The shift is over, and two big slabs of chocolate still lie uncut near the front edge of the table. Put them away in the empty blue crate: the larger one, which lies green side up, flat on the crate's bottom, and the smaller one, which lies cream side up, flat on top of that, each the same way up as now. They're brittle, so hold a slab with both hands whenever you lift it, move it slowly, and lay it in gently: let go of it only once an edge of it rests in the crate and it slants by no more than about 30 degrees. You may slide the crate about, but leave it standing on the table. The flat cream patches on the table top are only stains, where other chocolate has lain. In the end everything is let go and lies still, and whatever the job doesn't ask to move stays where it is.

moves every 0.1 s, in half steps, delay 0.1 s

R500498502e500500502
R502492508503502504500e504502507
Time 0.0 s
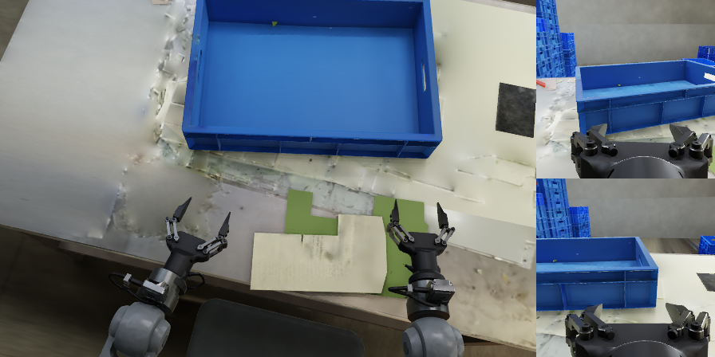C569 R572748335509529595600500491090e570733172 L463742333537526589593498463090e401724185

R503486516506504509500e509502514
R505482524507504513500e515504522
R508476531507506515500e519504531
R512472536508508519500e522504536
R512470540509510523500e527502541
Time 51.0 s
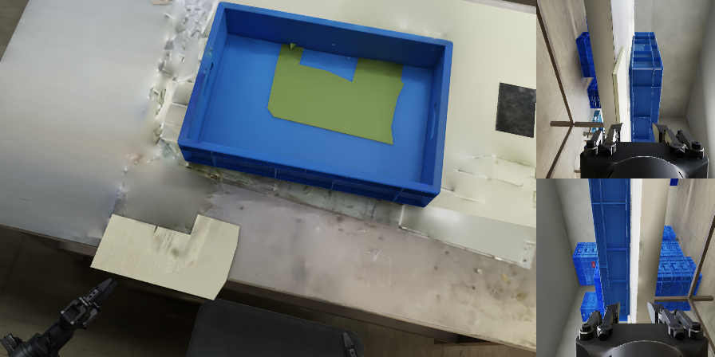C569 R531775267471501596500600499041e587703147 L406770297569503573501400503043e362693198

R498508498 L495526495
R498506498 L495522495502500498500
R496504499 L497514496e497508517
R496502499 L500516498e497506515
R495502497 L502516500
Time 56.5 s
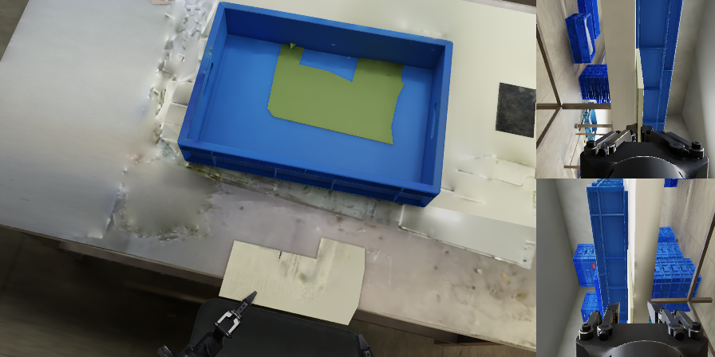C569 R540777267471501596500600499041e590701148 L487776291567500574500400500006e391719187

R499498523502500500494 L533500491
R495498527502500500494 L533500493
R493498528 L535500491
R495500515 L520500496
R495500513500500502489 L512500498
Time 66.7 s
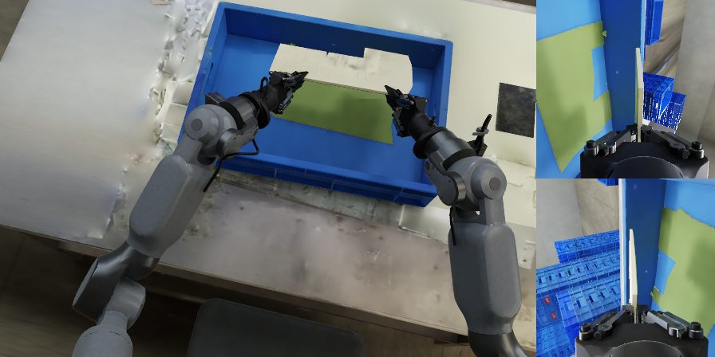C569 R555726392468540586490589455006e587721240 L515726402564541565510412546006e420726282

R500560512 L502560510
R502574512 L504572511
R503574514 L504574511
R503574514 L504574511
R500576512 L502574512
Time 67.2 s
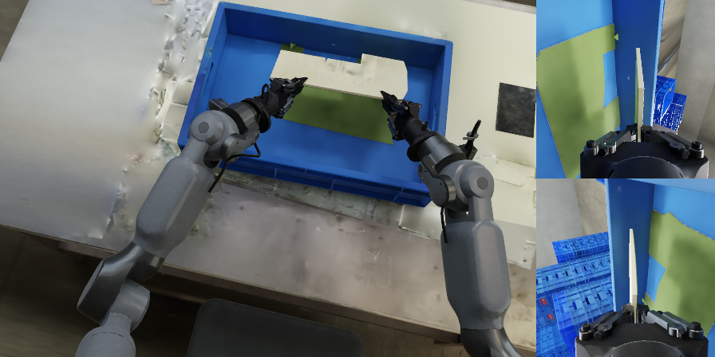C569 R556741396467539586491589456006e584723240 L515741406564540565509411545006e422727281

R502570510496502501494 L504568509
R502564510 L504562507
R501548506 L503546505
R500540502496500501494 L502536502496500503495
R500532502496500501494 L502528500
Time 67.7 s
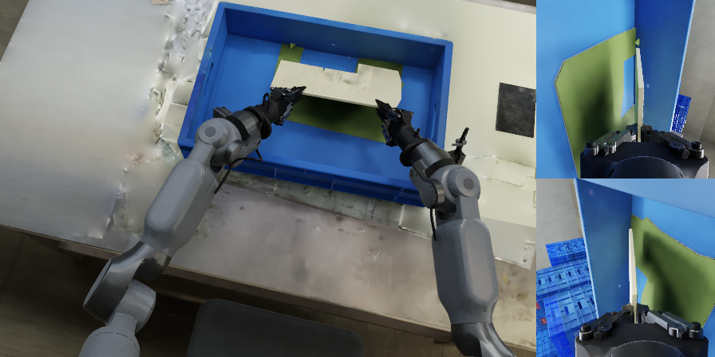C569 R556753398468540586490589455006e582724241 L516753408564541565510412546006e424727281

R500528502496500501494 L502526498e491494508
R500522500 L502520498498500500495e489492508
R500518500496502501494 L502516498
R500516500 L502512498
R500514498 L501510496
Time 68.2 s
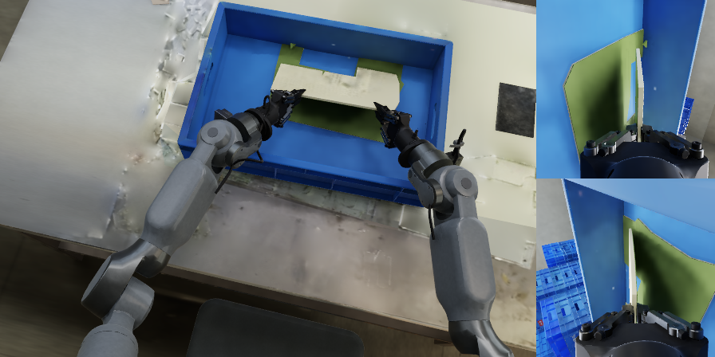C569 R556756398468541585489588453006e581724242 L516757408563542565510412547006e423727282

R502514498498500498508 L503510495498502502508
R502514500497498496500 L501510496
R504514499495498495514 L502510498499504506514
R506514501494498491506 L502510498500506510507e489486517
R511510502496496489511 L498510500500506512511e488482519
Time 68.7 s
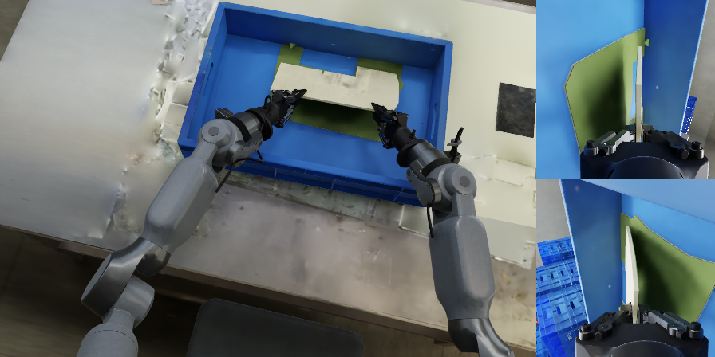C569 R555758398467543584492587452012e581724243 L517757408564544564513413547013e423726283

R515508503496496489506 L492512502498506513506
R516520497493496485509 L493522495497508515509
R515526493491494484506 L494528491498508519506
R512532489489494484507 L494534489496508521506
R514534489488494482500 L495534487496510519500
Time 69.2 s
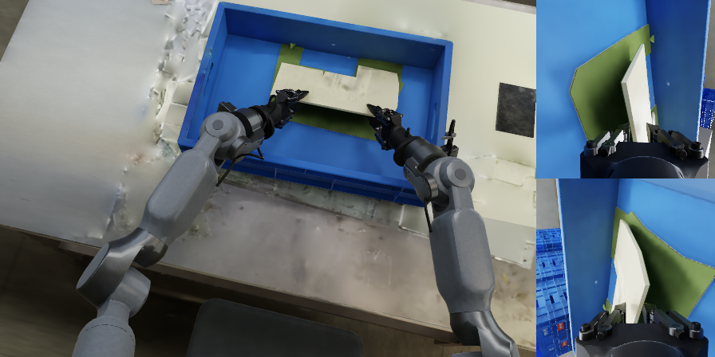C569 R553762397466552578505584446025e582721246 L517762406562553558527416547026e422722287

R512534489488494482506 L495534487496510519505
R512534489486494482500 L493536487496508521500
R509528486489494484500 L492528483496508519500
R507518484493496487500 L494520481497506515500
R510510490496498493500 L496512489500504508500
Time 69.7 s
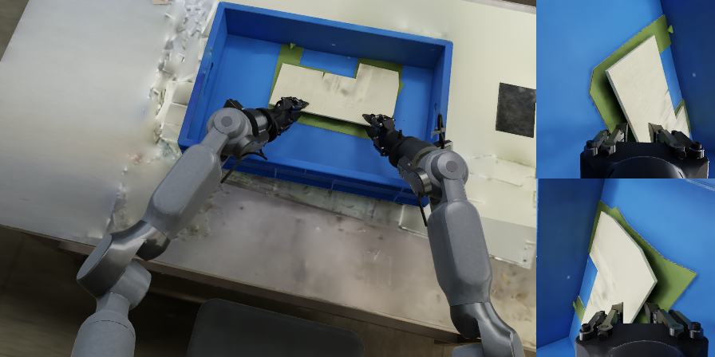C569 R552769393468564570521577439031e583719249 L517769402557565551544424547031e423720290

R514506489497500495500 L491510487
R518506486497502495500 L487510486497500505500
R514504487 L489512484497500507500
R513508485497502495500 L492508483
R516508489 L491510487
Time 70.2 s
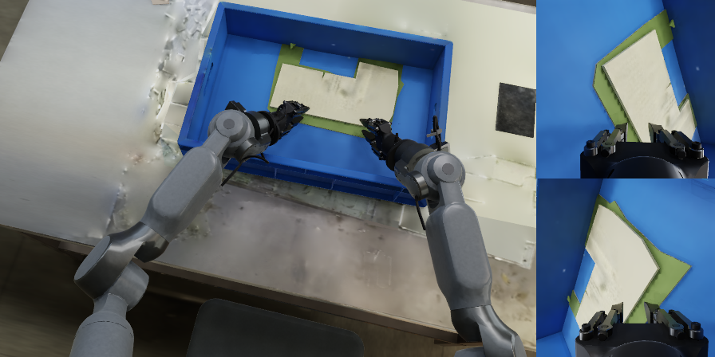C569 R550770390469566568525575438031e584719247 L517769399555567550548425547031e421720289

R514504491 L492510489499502504500
R516506489497502496500 L489510488
R517506492 L490508492
R518502498 L491510494
R516504501 L491510498
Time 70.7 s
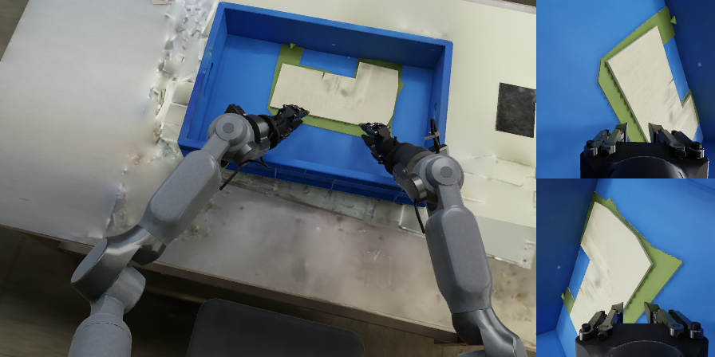C569 R550770387470568567526573438031e584719246 L516769397555567550549426546031e420721288

R516504501 L491510498
R516504501 L491510498
R518504500 L491510498
R514504499 L494508499
R510502500 L498504500
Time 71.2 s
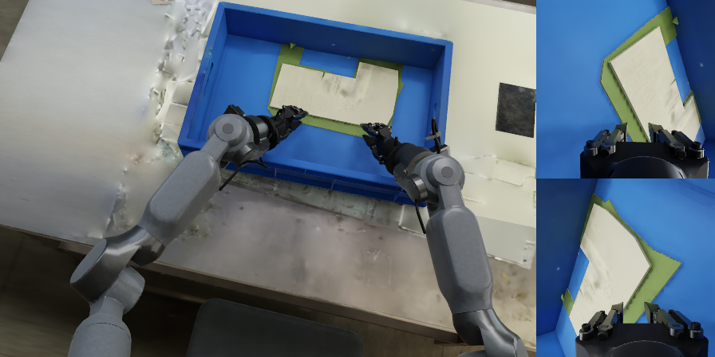C569 R551770387471568567526573437031e585719246 L516770397555568549549426546031e420721288

R504500501
hold
hold
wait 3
R500492498 L500490498
R500482498 L500482498
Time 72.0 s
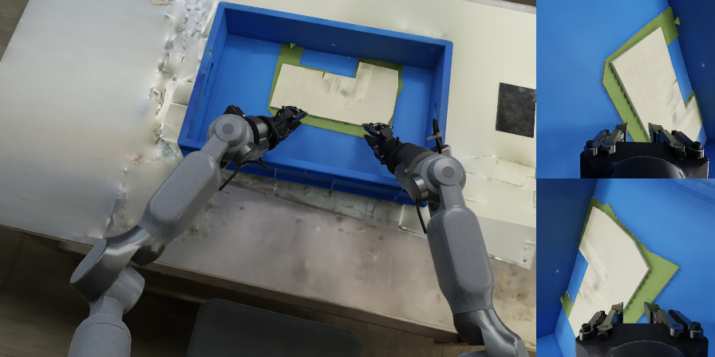C569 R552771387471568567526573437031e585719246 L515770397554568549550427547031e419721288

R497458496 L501458496
R497442495 L499440494
R497424495 L499418496
R496416493 L501408496
R498410490 L501404494
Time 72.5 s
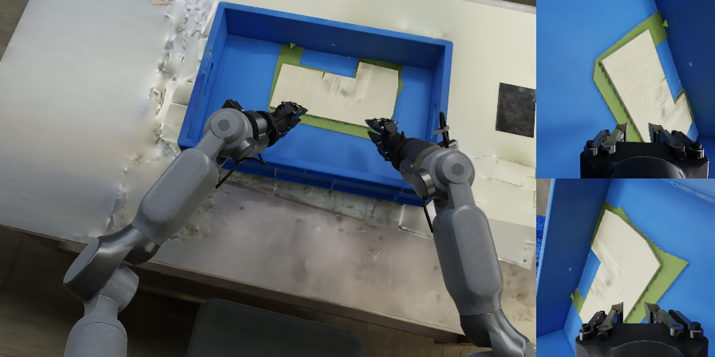C569 R552759385472569566526572436031e587717246 L515759394553569549551428547031e417719289

R498410490 L498406492
R503416477502500502512 L486412482502500498513e491500498
R507422466502500502512 L476416474502500498513e486504491
R520432447502500500525 L464426462502500498526
R525440434502498500520 L452432453502500500519
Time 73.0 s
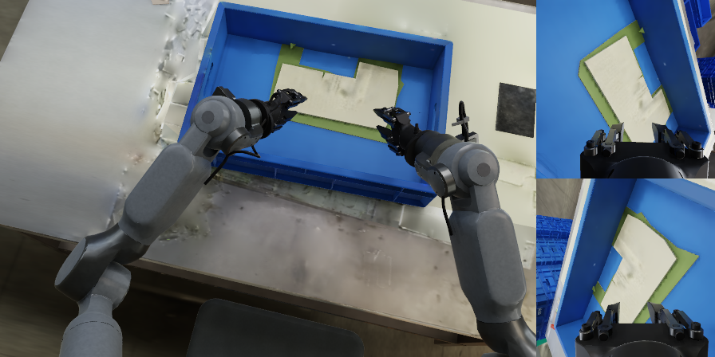C569 R553738379471568567525573436045e593714244 L511739389554569548550428547045e413718289

R528450435502498498526 L454440452504500499526
R527458441502500498517 L461446457504502497517
R517470456500500500515 L471464469502502498515
R512482469500500500508 L478472482502500498508
R505494485 L492486489
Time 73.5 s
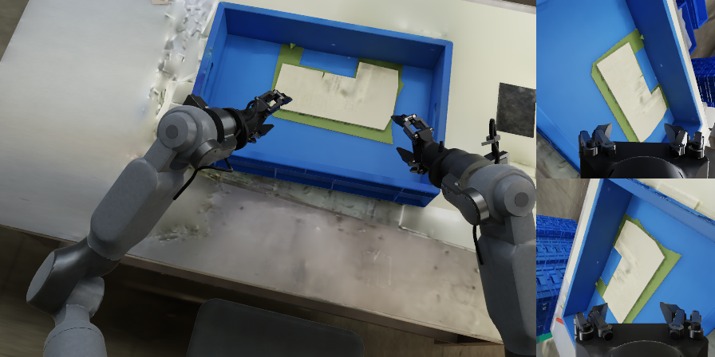C569 R558727365471568567526573437077e600712235 L500728379554569549551427546077e403717284

R499500494e509492494 L496492499
R498502498e508492498 L498494500
L498494500
L498494502
R496500499 L498496502
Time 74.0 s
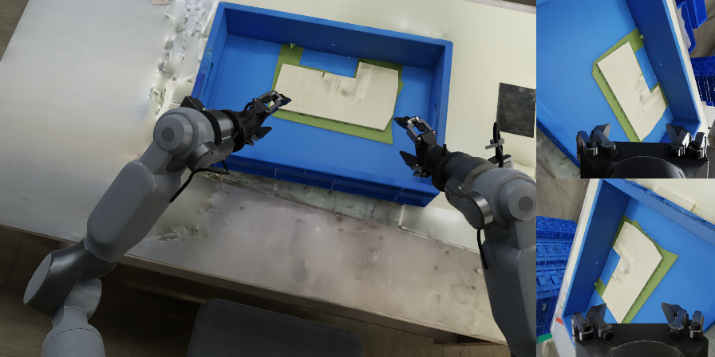C569 R559727364471568567526573437079e602711233 L500727378554568549550427546080e402718284

R496500499
hold
hold
hold
hold
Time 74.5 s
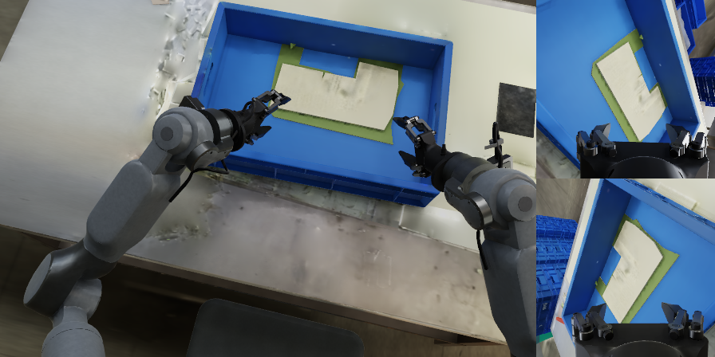C569 R559727364471568567526573437079e602711233 L500727378554568549550427546080e402718284

hold
hold
hold
hold
hold
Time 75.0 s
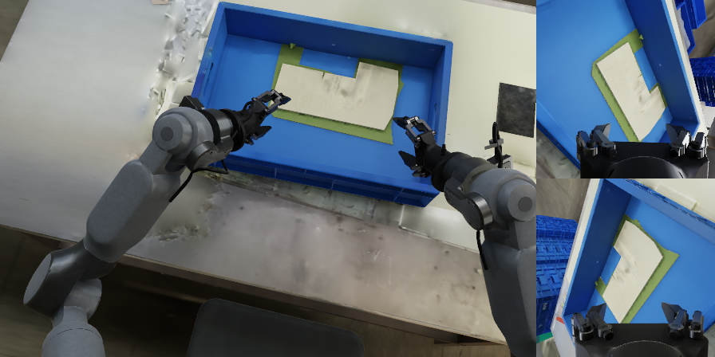C569 R559727364471568567526573437079e602711233 L500727378554568549550427546080e402718284

hold
hold
hold
hold
hold
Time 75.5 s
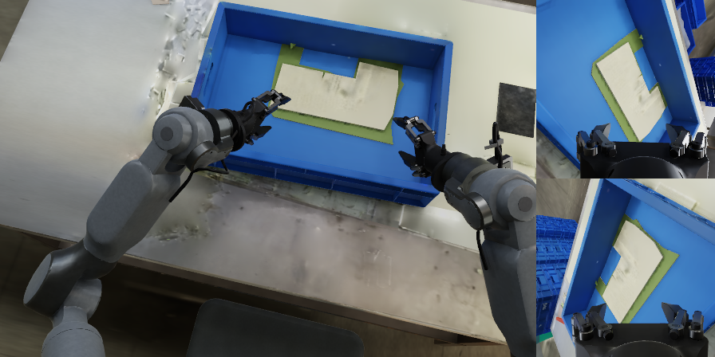C569 R559727364471568567526573437079e602711233 L500727378554568549550427546080e402718284

done
